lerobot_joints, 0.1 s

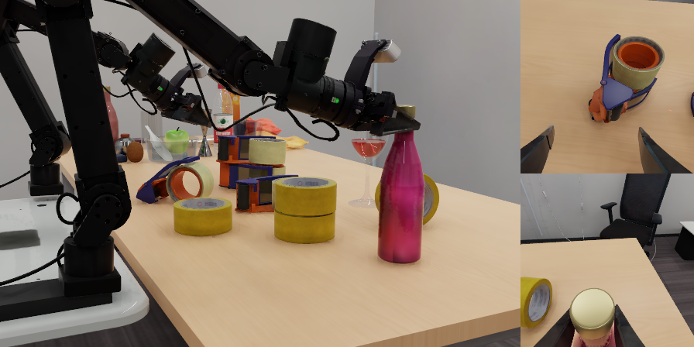R joints -7 79 44 21 1 0, 441 -356 202, 95 -12 -29, -13 -99 0, 31. L joints -26 63 40 -16 -25 -19, 330 229 160, 80 8 -59, 11 -99 0, 73. Camera -103 -1048 288, 41 89 -18, 91 -42 0
{"right_j1.pos": -6.7, "right_j2.pos": 78.7, "right_j3.pos": 43.7, "right_j4.pos": 21.3, "right_j5.pos": 0.8, "right_j6.pos": -0.1, "right_grip.pos": 36, "left_j1.pos": -26.1, "left_j2.pos": 63.1, "left_j3.pos": 40.5, "left_j4.pos": -15.9, "left_j5.pos": -25.4, "left_j6.pos": -19.2, "left_grip.pos": 83}

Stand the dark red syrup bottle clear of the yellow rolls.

{"right_j1.pos": -6.5, "right_j2.pos": 79.4, "right_j3.pos": 42.7, "right_j4.pos": 23.6, "right_j5.pos": 0.4, "right_j6.pos": -0.2, "right_grip.pos": 0, "left_j1.pos": -26.5, "left_j2.pos": 68.1, "left_j3.pos": 46.4, "left_j4.pos": -21.9, "left_j5.pos": -25.4, "left_j6.pos": -22.5, "left_grip.pos": 82}
